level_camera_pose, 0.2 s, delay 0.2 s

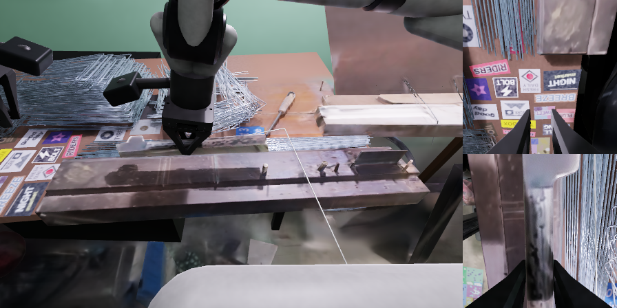R -74 264 279, -19 98 -1, -4 0 100, 24. L -345 213 286, 1 100 1, 7 1 -100, 18. Base. Camera 369, 0 72 70, 100 0 0
R482566320481598499496500600024 L414553321501600501507501400018 B500500500

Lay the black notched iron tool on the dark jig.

R476570317481598498494501600000 L414553321501600501507501400020 B500500501
